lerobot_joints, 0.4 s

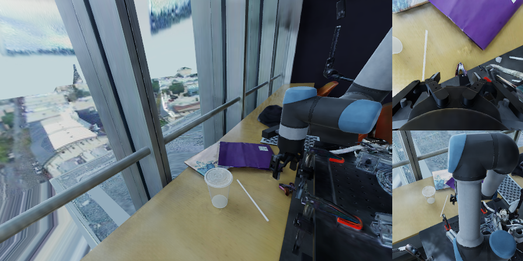R joints -200 -64 137 -164 -90 7, 422 -9 91, 1 0 -100, -46 -89 0, 85. Camera 393 509 481, 58 -71 -40, -79 -60 -10
{"j1.pos": -199.6, "j2.pos": -63.7, "j3.pos": 137.3, "j4.pos": -164.3, "j5.pos": -90.2, "j6.pos": 7.4, "grip.pos": 100}

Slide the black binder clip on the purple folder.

{"j1.pos": -199.6, "j2.pos": -62.3, "j3.pos": 137.8, "j4.pos": -165.4, "j5.pos": -90.0, "j6.pos": 6.9, "grip.pos": 100}
